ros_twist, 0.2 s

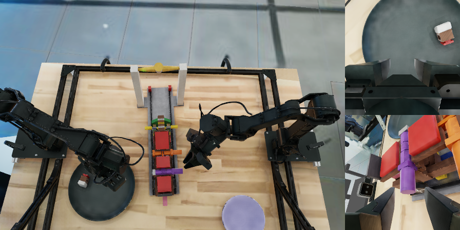R -93 -69 113, -55 69 -47, 69 5 -72, 31. L -151 227 103, -30 2 -95, 60 78 -18, 41. Camera -307 -1 1037, 40 -1 -92, 1 -100 2

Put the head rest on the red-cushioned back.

right_twist: {linear: {x: 0.000, y: 0.000, z: 0.000}, angular: {x: 0.00, y: 0.00, z: 0.00}}
right_gripper: {position: 0.031}
left_twist: {linear: {x: 0.013, y: 0.052, z: -0.010}, angular: {x: 0.15, y: 0.07, z: 0.15}}
left_gripper: {position: 0.042}
